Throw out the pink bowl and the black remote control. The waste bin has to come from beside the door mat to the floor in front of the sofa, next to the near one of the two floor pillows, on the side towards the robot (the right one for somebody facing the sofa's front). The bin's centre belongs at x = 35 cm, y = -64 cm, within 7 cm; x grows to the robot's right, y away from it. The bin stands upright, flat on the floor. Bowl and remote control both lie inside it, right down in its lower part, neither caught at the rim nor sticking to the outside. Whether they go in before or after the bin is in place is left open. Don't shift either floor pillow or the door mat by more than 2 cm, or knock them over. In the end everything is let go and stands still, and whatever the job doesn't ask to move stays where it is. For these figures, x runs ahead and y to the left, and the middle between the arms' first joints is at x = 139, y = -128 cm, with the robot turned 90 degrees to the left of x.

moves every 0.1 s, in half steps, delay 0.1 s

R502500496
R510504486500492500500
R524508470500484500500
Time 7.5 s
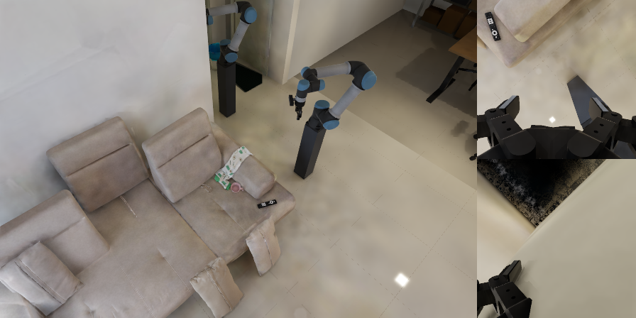C551 R411916913503600503502497600085 L607911687501600500501500600085

R541514452500472500500
R561522432500458500500
R583528415500446500500
R608534402500434500500
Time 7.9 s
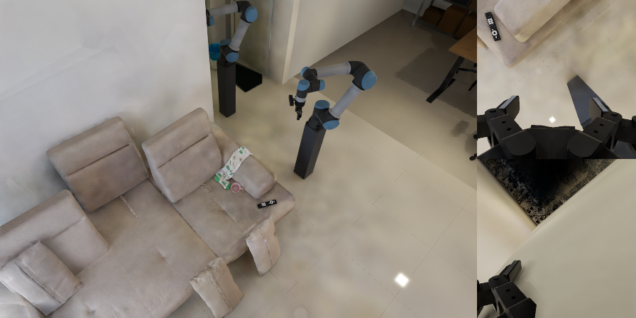C551 R415917908502600503492498600085 L607911687501600500501500600085

R631540394499424498500
R655544390499416498500
R681548393499408498500
R704552399499402498500
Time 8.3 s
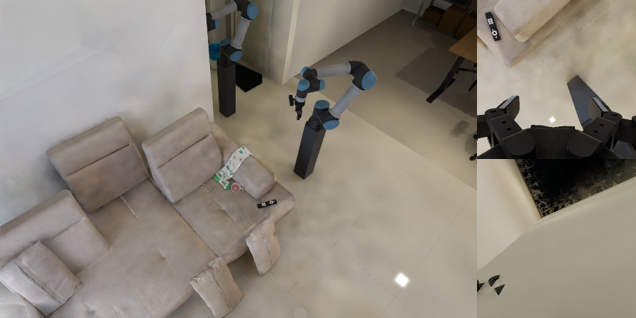C551 R429920895501600503463498593085 L607911687501600500501500600085

R724554412499396498500
R742556429499392498500
R691544453500416500500
R700546471500414500500
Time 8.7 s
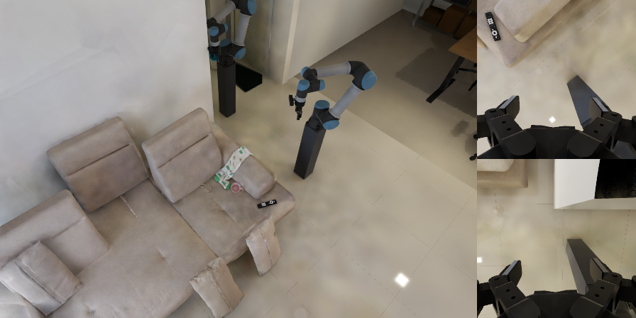C551 R454926883500600502428499570085 L607911687501600500501500600085

R710546490500410500500
R731550508499402498500
R747554528499396498500
R750554551499394498500
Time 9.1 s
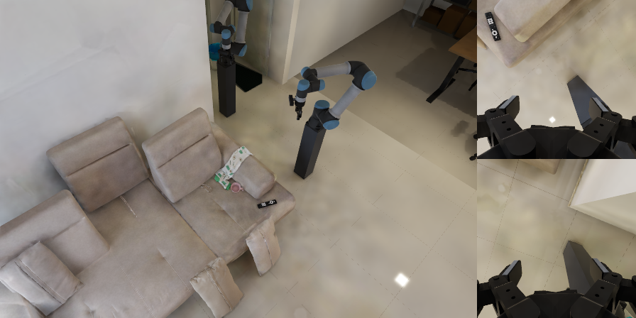C551 R479931880499600501408499539085 L607911687501600500501500600085

R691544548500418500500
R683542565500420500500
R673540579500422500500
R672542593500420500500
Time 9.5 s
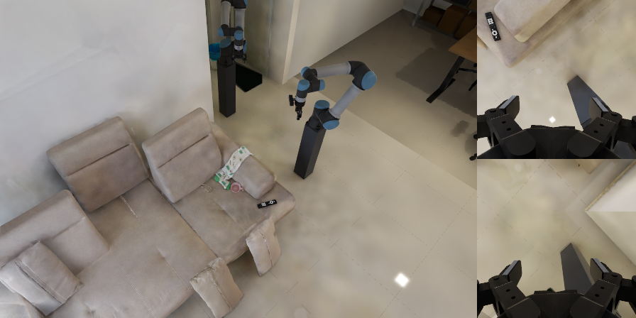C551 R505936885499600500400499501085 L607911687501600500501500600085

R667542604502418499500
R654540610502422499500
R633536607502430499500
R609532599502440499500
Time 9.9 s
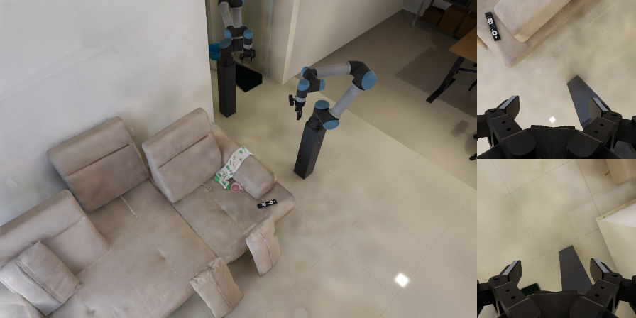C551 R525940896500600500405500469085 L607911687501600500501500600085

R585528583500452500500
R558522565500464500500
R537516543500478500500
R520512527500486500500
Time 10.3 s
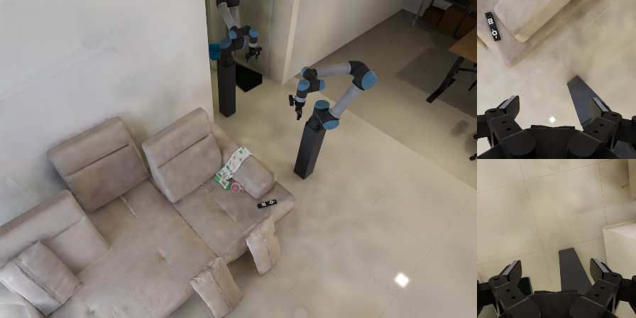C551 R536943906500600500414500449085 L607911687501600500501500600085

R510508515500492500500
R504506509
R502506506
R500504507
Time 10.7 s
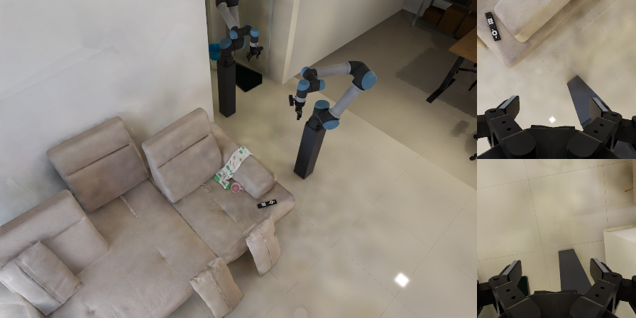C551 R538944908500600499416500446085 L607911687501600500501500600085

R499504506
R500504504
R499502503
hold
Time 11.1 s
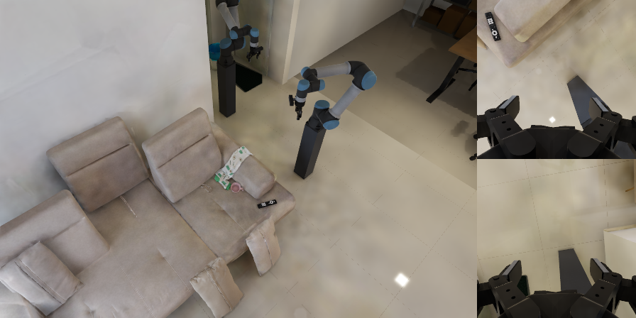C551 R538944909500600500416500445085 L607911687501600500501500600085

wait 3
R506500501502500499500
R521508515502492499500
R546518534503482498500
R577532560507470496500
R605546592508458495500
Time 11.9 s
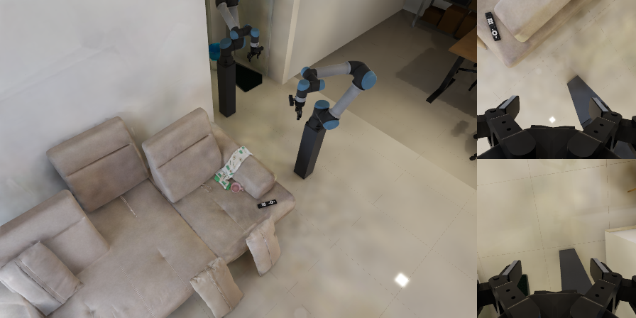C551 R540945911500600500418501443085 L607911687501600500501500600085

R626560628510444493500
R642574668513434491500
R646586711516424492500
R610570674513438494500
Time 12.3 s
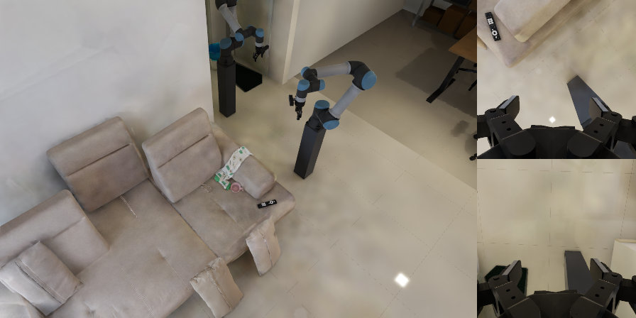C551 R554952924503600504432505427085 L607911687501600500501500600085

R602576706514432496500
R587584737516426495500
R564568694512442497500
R551578734515432497500
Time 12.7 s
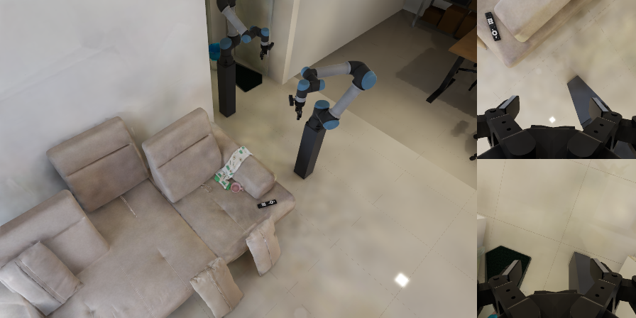C551 R568961948503599511456511411085 L607911687501600500501500600085

R528586768518426498500
R515570719514440500500
R492580753516432499500
R464584771517428501500
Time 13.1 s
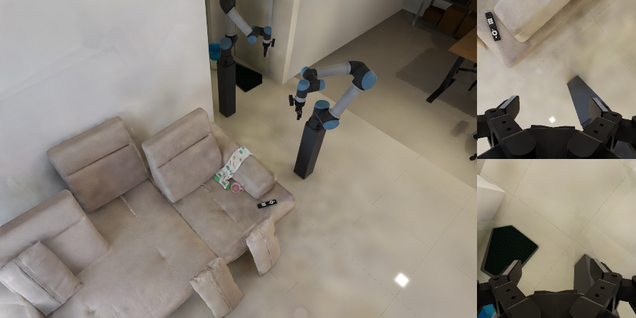C551 R573970977500598518482518403085 L607911687501600500501500600085

R462568718513442501500
R434574736514436503500
R408578741515432505500
R418562689512446504500
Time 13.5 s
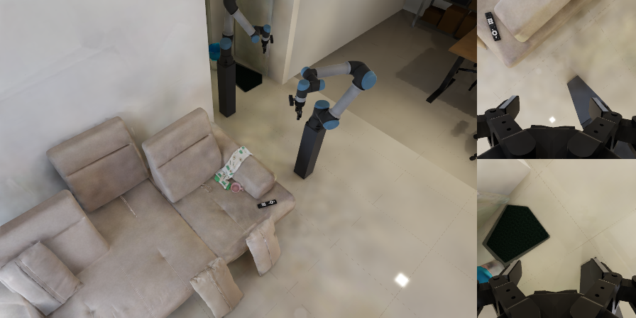C551 R569979999495597523508523403085 L607911687501600500501500600085

R396566696512442504500
R380566687512444504500
R366566682512444507500
R362562666512446507500
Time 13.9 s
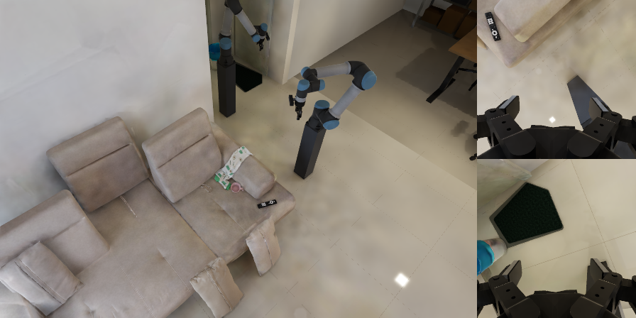C551 R555987999486596526533529410085 L607911687501600500501500600085

R376552635509454506500
R402540599506466506500
R433526562504478502500
R461516535502486503500
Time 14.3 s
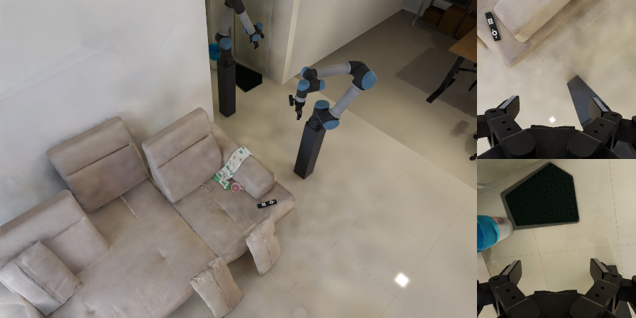C551 R543993999480594526547533418085 L607911687501600500501500600085

R479510519501492502500
R488506508
R495504503
hold
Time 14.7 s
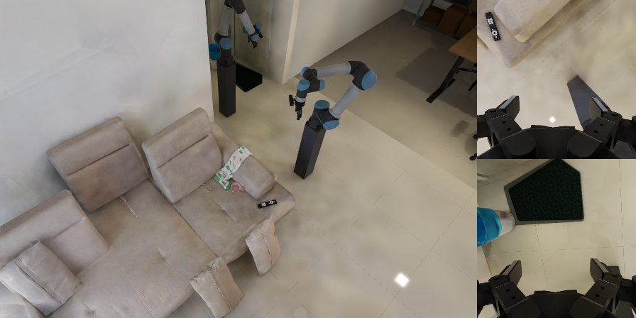C551 R539994999478594526550534421085 L607911687501600500501500600085

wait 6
R503500505
R509504518497502499500
R517512537496504500500
R525520565491506501500
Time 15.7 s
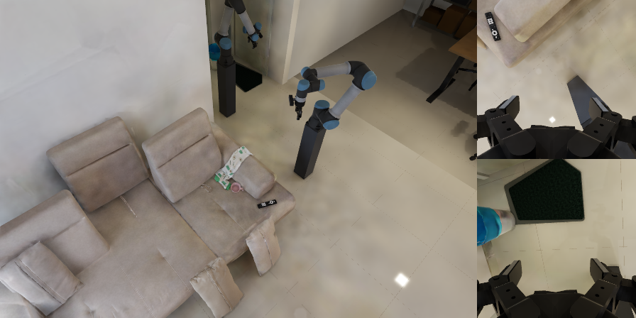C551 R539994999478594526551534421085 L607911687501600500501500600085

R530532595488508500500
R533544629486512500500
R529558662483514499500
R517574696482516498500
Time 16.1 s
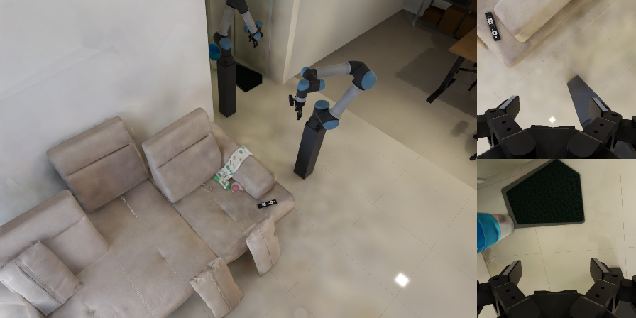C551 R543998999478595522548531418085 L607911687501600500501500600085

R500590724481518496500
R474608750480520494500
R469588699485516495500
R443602713484516494500
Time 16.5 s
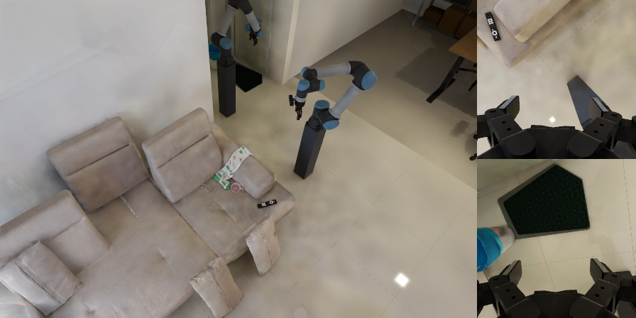C551 R544999999480597516542523412085 L607911687501600500501500600085

R413618726486518493500
R423596679488514493500
R390616698490516492500
R354632709492518491500
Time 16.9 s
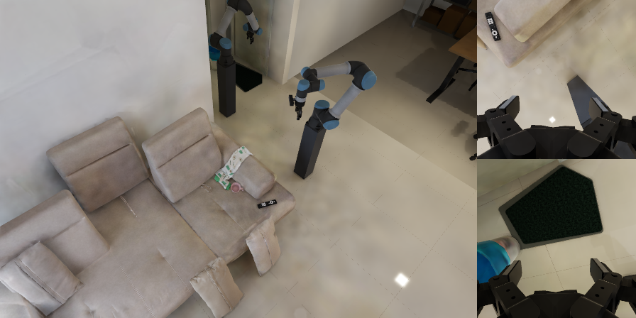C551 R535999999484598511536516408085 L607911687501600500501500600085

R376608666493516493500
R339628678493518490500
R375596626496514493500
R337616639497516492500
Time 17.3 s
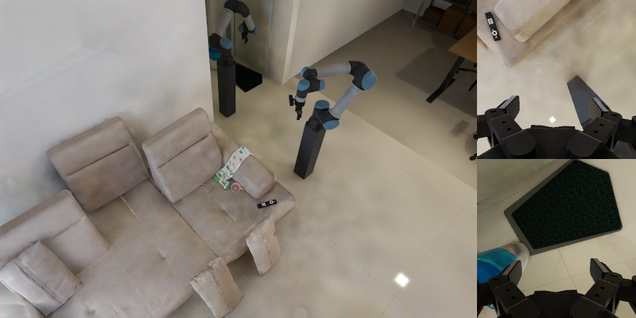C551 R521999999488599509531513406085 L607911687501600500501500600085

R301634641497518492500
R333610613497514492500
R301626612499516491500
R281632599500518493500
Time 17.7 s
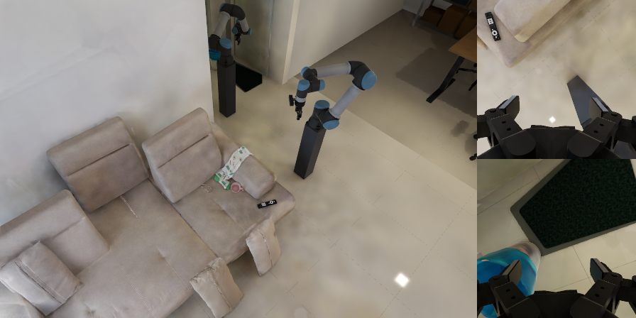C551 R501999999492599509526511404085 L607911687501600500501500600085

R322606575501514494500
R304614565503516493500
R301614553503514493500
R297616543503514493500
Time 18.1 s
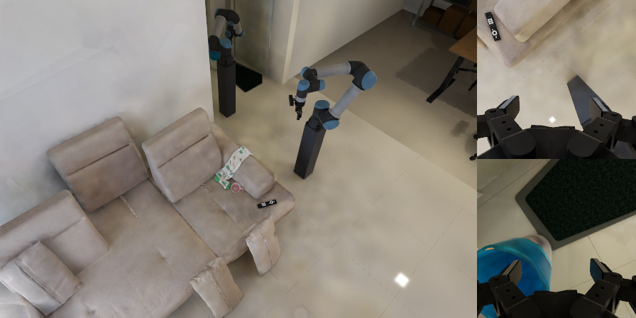C551 R477999999495599510520510403085 L607911687501600500501500600085

R305608531504514495500
R332592520504512495500
R373570510503510498500
R418546506502506499500
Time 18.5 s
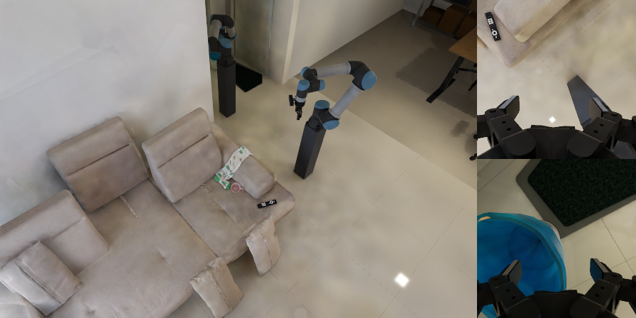C551 R454999999498599511515511402085 L607911687501600500501500600085

R453528502
R477514501
R490508499
R496504498
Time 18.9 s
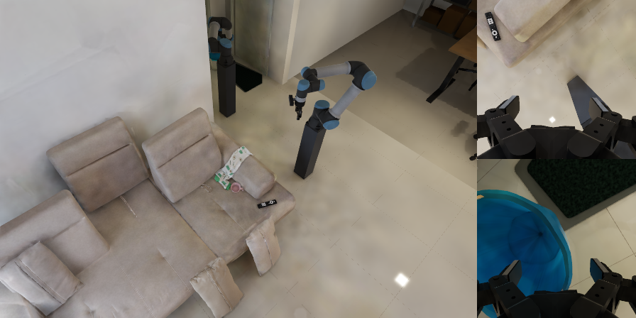C551 R447999999498599512513512402085 L607911687501600500501500600085

R499502498
hold
hold
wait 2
R496508493500500500477
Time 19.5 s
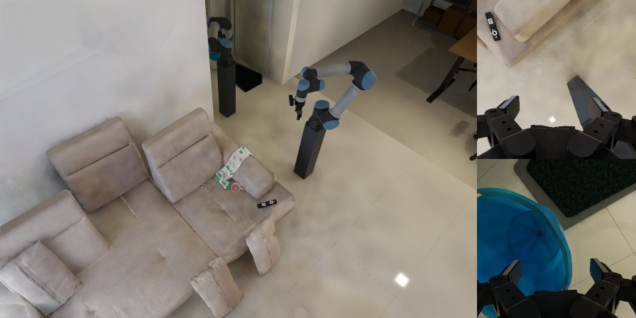C551 R446999999498599512513512402085 L607911687501600500501500600085

R491516487500498500477
R485526481500498500477
R485526481
R485532481500498500490
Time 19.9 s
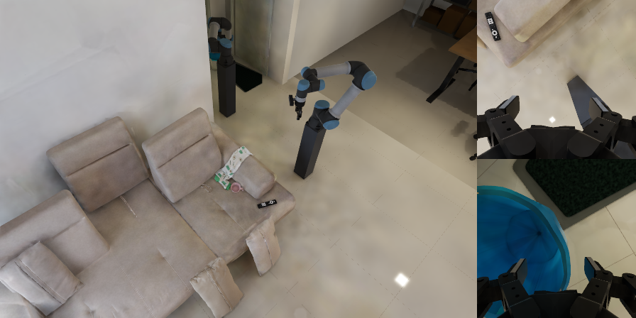C551 R446999999498599512513512402067 L607911687501600500501500600085

R485536481
R486540483
R489534486
R490536492
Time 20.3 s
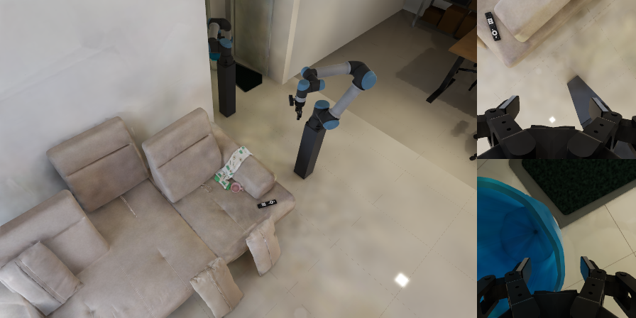C551 R444999999498599511514512402062 L607911687501600500501500600085

R493538497
R495542503
R498536504
R498538504
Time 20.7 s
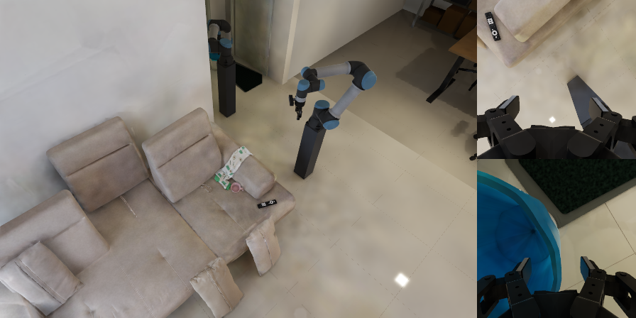C551 R443999999498599511514512402062 L607911687501600500501500600085

R499540506
R499544506
R499538506
R498528504
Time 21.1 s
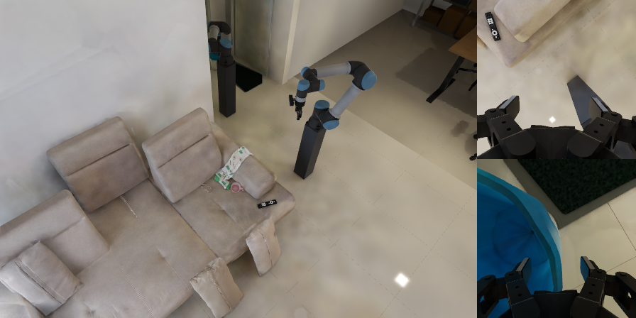C551 R443999999498599512514512402062 L607911687501600500501500600085

R497518502
R498510501
R498504501
R500502500500498500460
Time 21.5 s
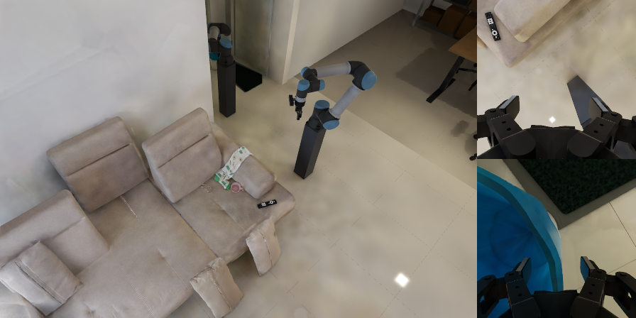C551 R443999999498599512514512402062 L607911687501600500501500600085

R500500500500498500460
R500498500500498500460
hold
R500498500500500500460
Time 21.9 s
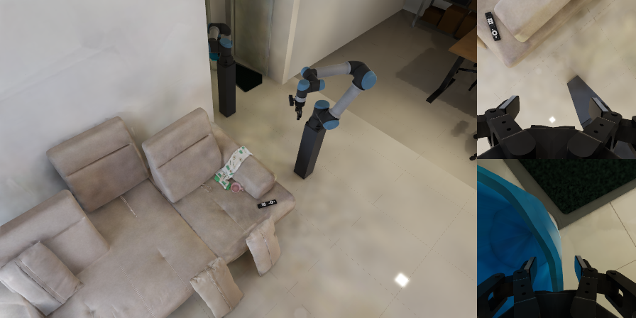C551 R443999999498599512514512402041 L607911687501600500501500600085

R500498500500500500467
R500498500500500500478
R500498500500500500478
R500498500500500500490
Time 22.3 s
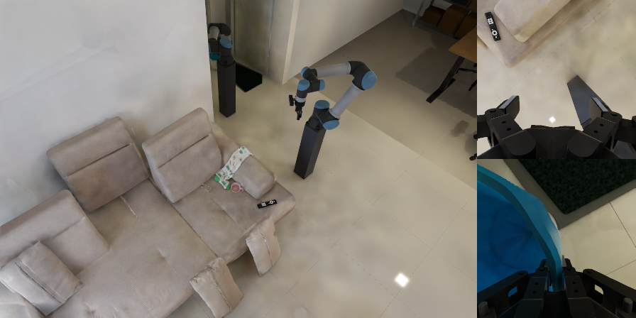C551 R443999999498599512514512402009 L607911687501600500501500600085

R501498502500500500492
R499496503500500500492
R499496503502500499492
R499496503
R499498503
R500498504
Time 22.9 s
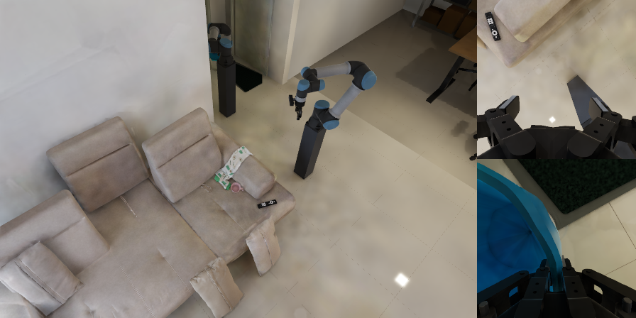C551 R443999999498599511515512402008 L607911687501600500501500600085

R500498504
R501486502
R501474502
R501464502
R500456500
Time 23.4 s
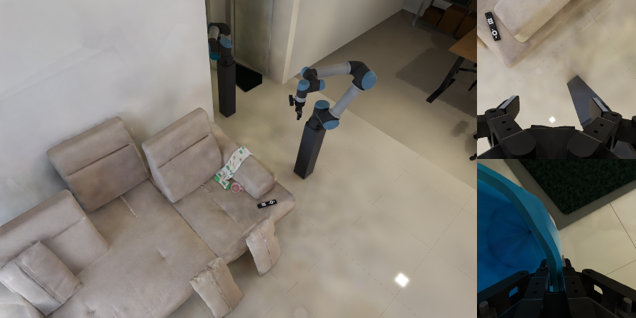C551 R443999999499599512515512402008 L607911687501600500501500600085

R500458500
R500456500
R500456500
R500454500
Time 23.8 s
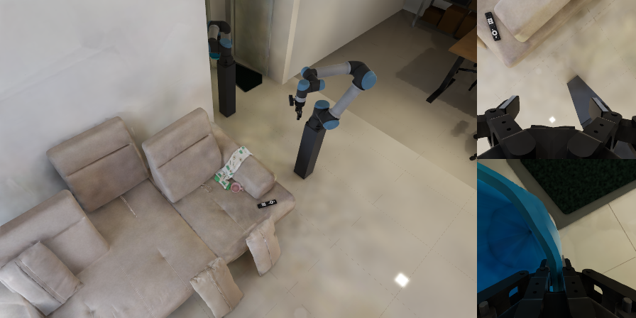C551 R443999999499599512515512402008 L607911687501600500501500600085

R500452500
R500456500
R500468500
R499480498
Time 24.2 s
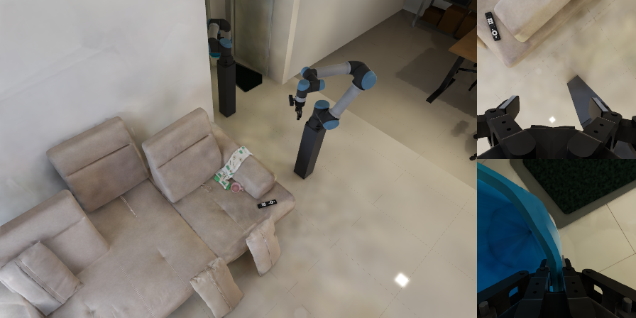C551 R443999999499599512515512402008 L607911687501600500501500600085

R501490497
R501496497
hold
hold
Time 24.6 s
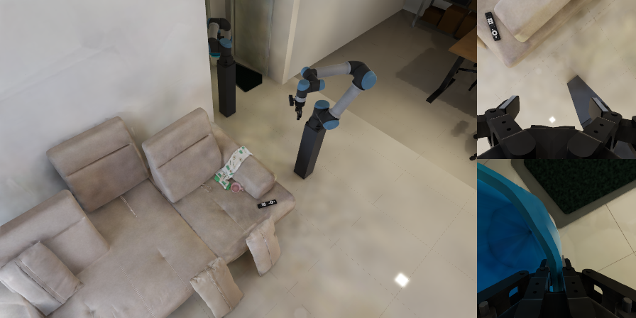C551 R443999999499599512515512402008 L607911687501600500501500600085

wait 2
R513500499
R552504492
R613508479498502501492
R685514459
R759518430497504499492
